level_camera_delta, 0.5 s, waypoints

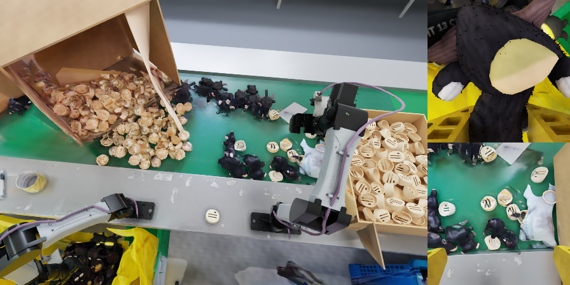R 345 631 411, 6 88 47, 99 -1 -11, 94. L -589 1121 -26, 5 100 3, 65 -5 76, 39. Camera 939, 2 88 48, 100 -2 0

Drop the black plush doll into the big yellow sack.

R500500500 L495538495497500504540
